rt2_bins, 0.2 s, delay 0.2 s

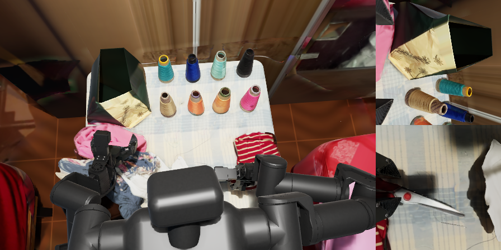R 182 -192 85, 0 19 -98, 100 -6 -1, 32. L 363 223 230, 78 -12 -62, -16 -99 0, 108. Camera 27 -20 1331, 30 -1 -95, -7 -100 -1

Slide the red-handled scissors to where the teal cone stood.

0 157 155 131 132 129 127 223 128 128 128 128 128 128 0
